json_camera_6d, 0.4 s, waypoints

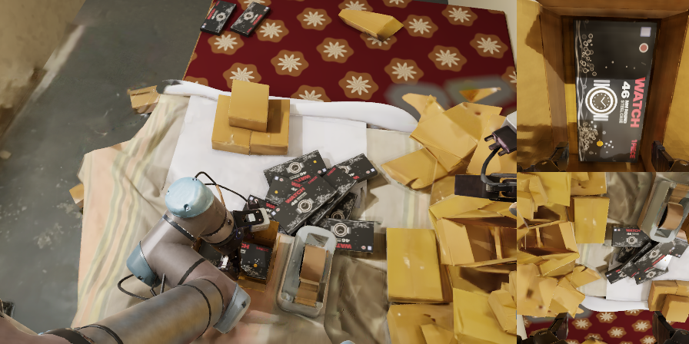R 331 19 523, 4 -1 100, -100 -5 4, 87. L -27 201 894, 33 52 79, 21 -86 47, 85. Camera 940, 0 -48 -88
{"right": {"position": [0.331, 0.019, 0.523], "rotation": [-0.049, 0.999, 0.008, -0.998, -0.050, 0.041], "gripper": 0.087}, "left": {"position": [-0.027, 0.201, 0.894], "rotation": [-0.922, -0.008, 0.387, 0.206, -0.857, 0.473], "gripper": 0.085}}

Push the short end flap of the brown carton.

{"right": {"position": [0.314, 0.023, 0.529], "rotation": [-0.060, 0.998, -0.032, -0.997, -0.057, 0.060], "gripper": 0.086}, "left": {"position": [-0.028, 0.194, 0.879], "rotation": [-0.923, -0.001, 0.384, 0.199, -0.857, 0.476], "gripper": 0.084}}
